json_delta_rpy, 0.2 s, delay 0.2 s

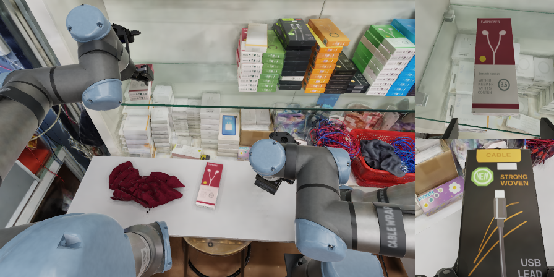R 298 -199 133, 43 -29 -85, -55 -83 0, 69. L 491 273 340, 54 7 -84, 13 -99 0, 88. Camera -119 -6 773, 66 4 -75, 4 -100 -2

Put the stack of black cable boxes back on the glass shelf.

{"right": {"position": {"x": 0.6, "y": 6.5, "z": 9.9}, "rotation": {"roll": 0.0, "pitch": -0.3, "yaw": 1.9}, "grip": 0.35}, "left": {"position": {"x": -9.0, "y": -1.7, "z": 5.1}}}
